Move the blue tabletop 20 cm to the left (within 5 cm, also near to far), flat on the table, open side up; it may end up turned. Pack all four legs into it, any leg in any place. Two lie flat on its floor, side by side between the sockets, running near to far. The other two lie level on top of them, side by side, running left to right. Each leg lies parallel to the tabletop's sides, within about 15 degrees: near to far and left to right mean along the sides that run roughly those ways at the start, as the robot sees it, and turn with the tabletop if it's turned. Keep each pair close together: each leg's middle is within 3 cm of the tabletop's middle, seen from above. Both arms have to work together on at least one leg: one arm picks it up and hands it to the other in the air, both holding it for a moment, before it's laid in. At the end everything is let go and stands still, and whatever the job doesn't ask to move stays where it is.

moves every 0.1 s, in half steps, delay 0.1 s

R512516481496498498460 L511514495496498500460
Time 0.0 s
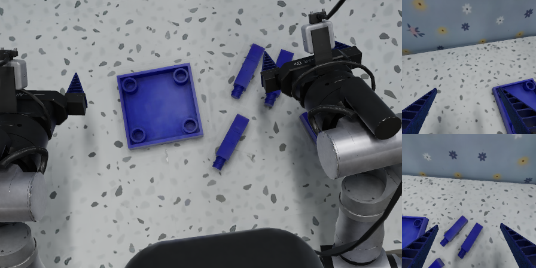C580 R539704325477560576596501528104e565697221 L430703311500559581600502499103e433698203

R524530462490494497460 L521528490490496499460
R546550440484492495469e577488451 L540550482484494499460e494500497
R557562425483490492488e595480432 L548562478480490498471e492498499
R562572413481488490500 L557574473476492500484
R562572413481488490500 L561574473476492498495
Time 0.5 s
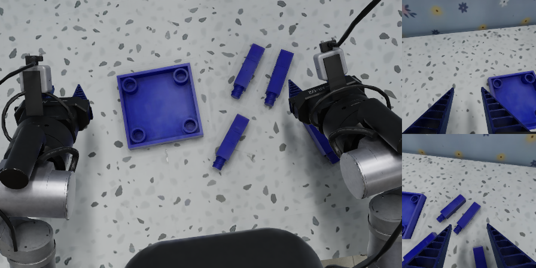C580 R549717309473571565593501537059e577694209 L439716306494570571600501507042e435698203

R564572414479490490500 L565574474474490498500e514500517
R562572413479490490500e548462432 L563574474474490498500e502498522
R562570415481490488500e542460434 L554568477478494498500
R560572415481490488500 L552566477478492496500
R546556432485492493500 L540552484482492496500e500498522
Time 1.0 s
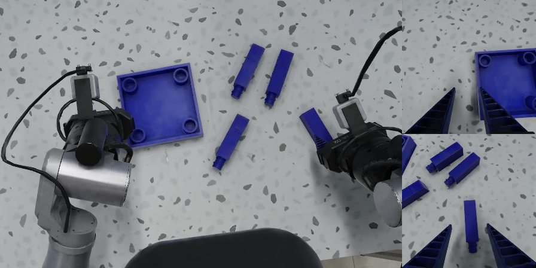C580 R563735287474583549588500547059e587687193 L453735299491584553599500516042e439699207

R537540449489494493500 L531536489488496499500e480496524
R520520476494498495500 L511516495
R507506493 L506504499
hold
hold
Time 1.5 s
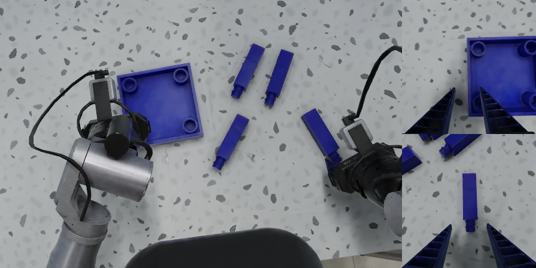C580 R568740280476586544587500549059e588683187 L457740298491587549598501518042e439698210

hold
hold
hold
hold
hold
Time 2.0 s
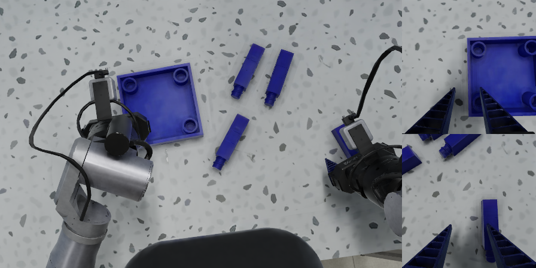C580 R568740280476586544587499549059e588683187 L457740298490587549598501518042e439698210

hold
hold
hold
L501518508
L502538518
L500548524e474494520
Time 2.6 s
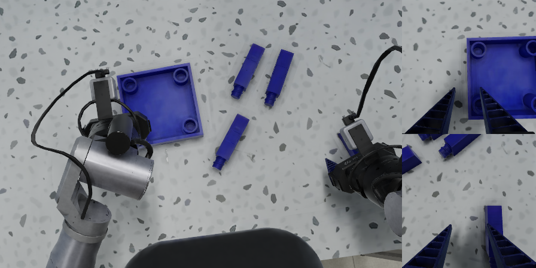C580 R568740280476586544587499549059e588683187 L457742299490587549598501518042e439698210

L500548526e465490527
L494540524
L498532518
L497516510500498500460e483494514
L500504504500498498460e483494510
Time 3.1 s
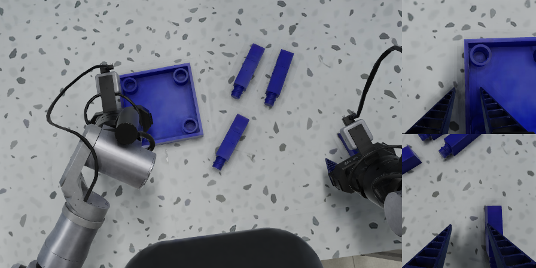C580 R568740280476586544587499549059e588683187 L457753304490587548598500519027e435697214

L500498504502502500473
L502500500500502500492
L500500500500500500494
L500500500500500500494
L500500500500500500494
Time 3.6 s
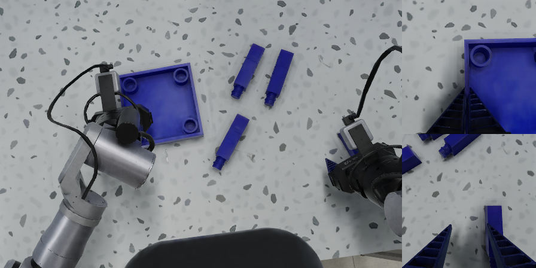C580 R568740280476586544587499549059e588683187 L457753304491587548598500518006e433696216

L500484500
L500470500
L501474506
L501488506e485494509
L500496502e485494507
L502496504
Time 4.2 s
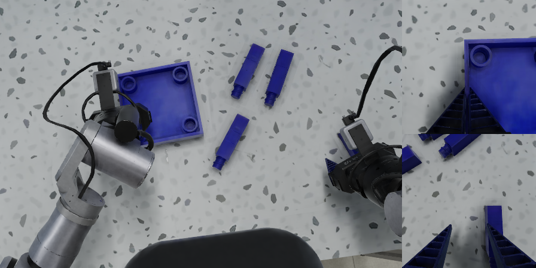C580 R568740280476586544587499549059e589683187 L457749304490587548598501519006e431696216

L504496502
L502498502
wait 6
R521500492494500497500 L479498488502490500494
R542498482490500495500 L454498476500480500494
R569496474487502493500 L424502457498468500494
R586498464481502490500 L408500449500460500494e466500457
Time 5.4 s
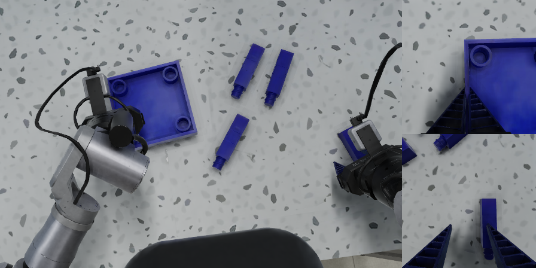C580 R576740277478590538587500549059e592681188 L448748300485587547595500532006e429696212

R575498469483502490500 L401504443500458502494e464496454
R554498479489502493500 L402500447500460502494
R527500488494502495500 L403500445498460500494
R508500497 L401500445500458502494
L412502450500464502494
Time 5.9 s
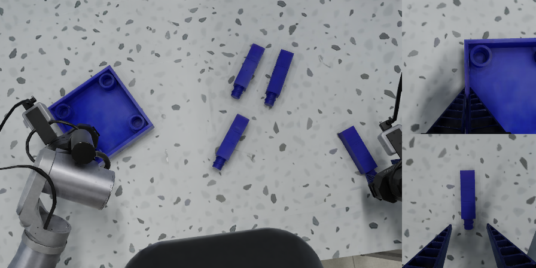C580 R588739272484594530588499547059e598677189 L426749287469587539578500562006e423696202

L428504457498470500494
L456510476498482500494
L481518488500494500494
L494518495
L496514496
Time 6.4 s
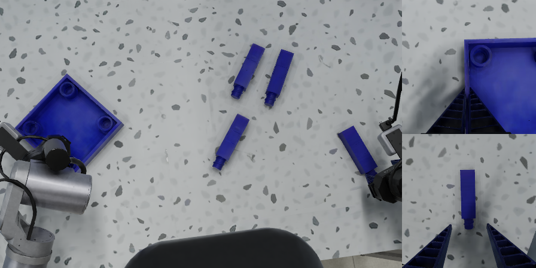C580 R588739272484594530588499547059e598677189 L413752280463587533566500575006e422695197

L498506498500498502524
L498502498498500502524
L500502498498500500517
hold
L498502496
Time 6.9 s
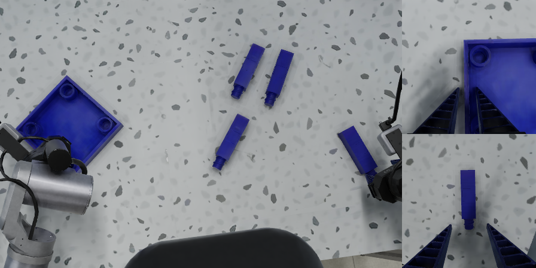C580 R588739272484594530588499547059e598677189 L413752281463587533566500575029e422695196

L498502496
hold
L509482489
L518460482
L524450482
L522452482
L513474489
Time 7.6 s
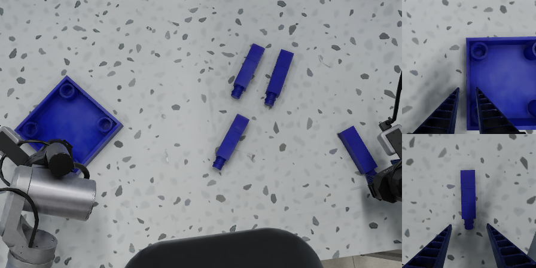C580 R588739272484594530588499547059e598677189 L417743277463587532566500576029e423695196

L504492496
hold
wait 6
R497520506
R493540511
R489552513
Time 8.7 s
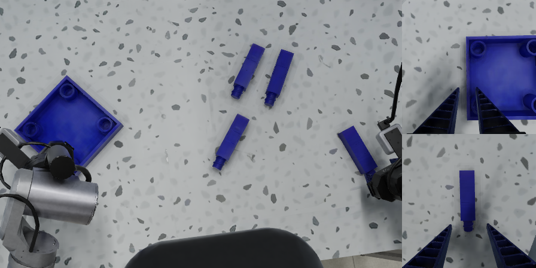C580 R587742273485594530588499547059e598678190 L418742276463587532566500575029e423695196

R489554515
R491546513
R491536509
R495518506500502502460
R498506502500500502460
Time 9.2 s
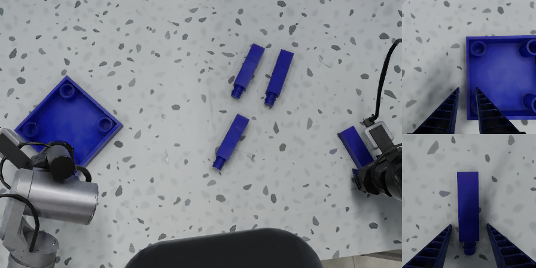C580 R585753276484594530588500547045e595681193 L418742276463587532566500575029e423695196

R500502500500500500470
R502500500500500500486
R502500500500500500486
R502500500500500500486
R500470500
R498440502
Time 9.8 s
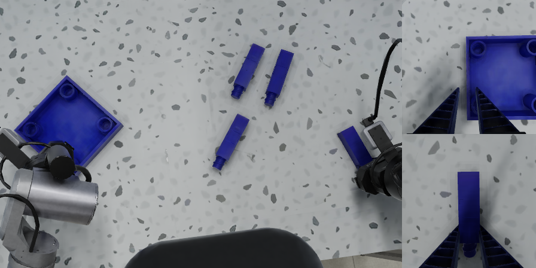C580 R584751276483594530588501547030e595681194 L418742276463587532566500575029e423695196

R489432507
R481436508
R487462509
R497486506
hold
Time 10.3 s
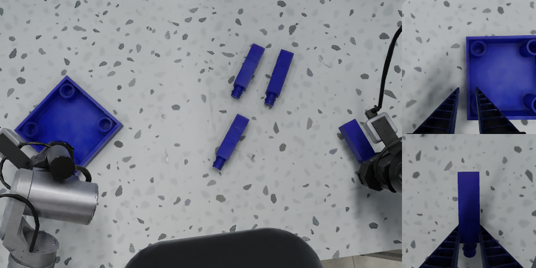C580 R581739277484594530588500547030e598680196 L418742276463587532566500575029e423695196

hold
hold
hold
R475496506498502504490 L509496507504504498525
R449492511495504510490 L519490514509508495525
R409488524495504516490 L532482523515512489513
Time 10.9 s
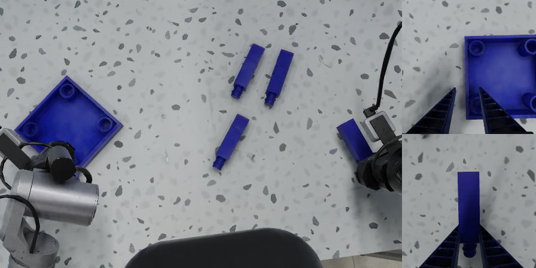C580 R577738278482594529589504546030e597681200 L420741277465587535568497574052e423695195

R387484528492504519490 L537476530517516488500
R375482531492504521490e495514574 L545470534520518484500
R375482531492504521490e497508576 L549468539522520482500
R379484529490502521490 L551466539522520482500
R375484529490504523490 L551466537522520480500
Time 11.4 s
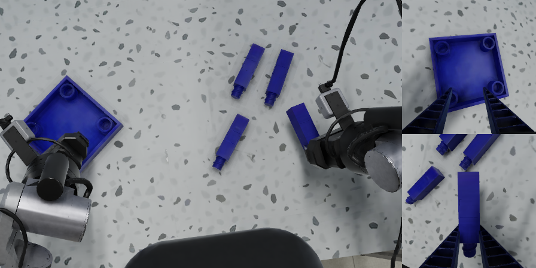C580 R546734286466591522589524539030e592686216 L432734286486583554577475559053e421694191

R373484530492506521490e467512569 L551466539522520478500
R375486529492506521490e470506565 L549468537520518480500
R379488527492504521490 L549466539518518478500
R375488529492504523490 L551466537516520475500
R373488530492504523490 L546466540516518477500
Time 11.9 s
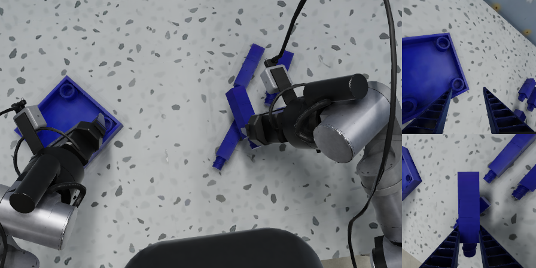C580 R514730293449584518584545531030e580690232 L447726296515572568577449537053e418693190

R375490529492506523490e444504545 L548466541516518477500
R375490527492506521490e448500541 L545468536514516477500
R377492525492504521490 L539472534510514479500
R375492527494506524490 L528478527507512485500
R379494527494506522490 L518484522507508491500
